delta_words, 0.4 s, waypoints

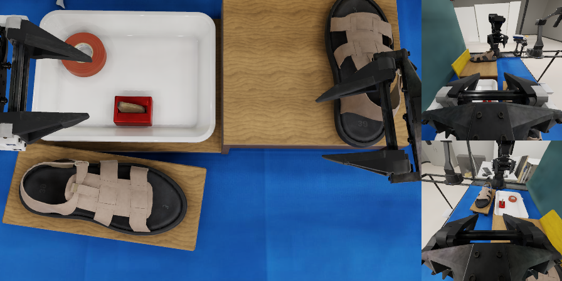R 155 536 133, -93 36 -6, -9 -7 99, 65. L -145 518 177, 99 15 1, 1 1 -100, 65. Camera 777, 2 98 21, 100 -2 0

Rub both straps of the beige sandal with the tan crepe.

R left 128 down 63 near 81 tipnear 4 cw 9 tipright 15 L left 1 down 135 away 28 cw 2 tipleft 26
